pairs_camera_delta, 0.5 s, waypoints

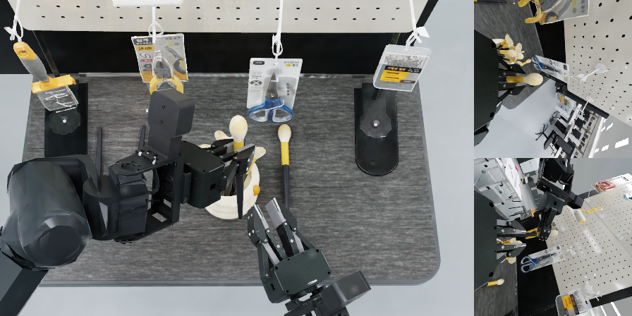R 40 79 948, -42 -87 25, 85 -28 45, 23. L 5 -8 933, 66 -30 69, 74 41 -53, 13. Camera 1143, 0 -39 -92

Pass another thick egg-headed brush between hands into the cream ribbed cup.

R: position x=+51 y=-18 z=+104 rotation rx=-27.5 ry=+17.9 rz=+1.3 grip=+1 | L: position x=-16 y=-23 z=+13 rotation rx=+19.8 ry=-9.0 rz=-11.3 grip=-13
